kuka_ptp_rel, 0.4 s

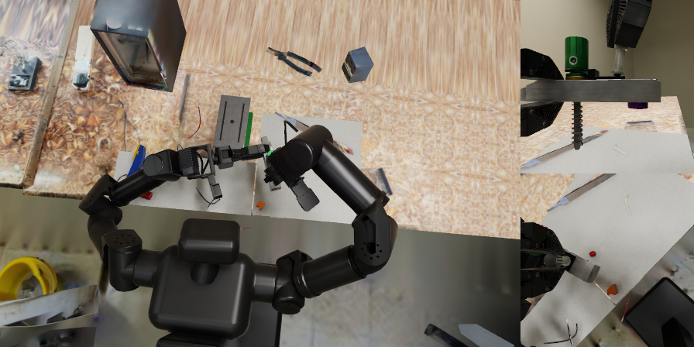R joints 23 -137 -59 -105 6 -80 45, 328 -151 257, 21 12 -97, -69 72 -6, 17. L joints -40 40 -45 -123 -33 -12 -27, 417 -110 199, 34 -94 -9, 4 11 -99, 26. Camera -20 -146 1445, 28 3 -96, 13 -99 0

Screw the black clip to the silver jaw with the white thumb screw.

R: PTP_REL {A1 2.87, A2 -2.54, A3 -0.45, A4 5.94, A5 -0.26, A6 -4.43, A7 -1.85}
R: GRIP(0.0)
L: GRIP(0.0)
